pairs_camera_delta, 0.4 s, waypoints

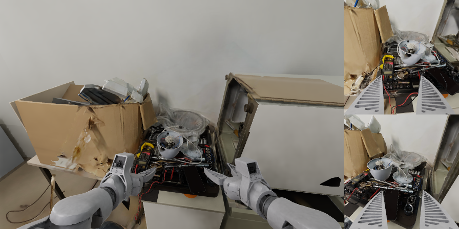R 189 226 581, -22 0 98, 97 -11 21, 95. L -122 223 580, 17 7 98, 98 11 -18, 91. Base. Camera 644, 1 -88 -48

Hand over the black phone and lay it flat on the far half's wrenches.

R: position x=+0 y=+0 z=+0 grip=-1 | L: position x=+0 y=-1 z=+0 grip=+1 | base forward=+20 left=-1 turn_left=-0.1
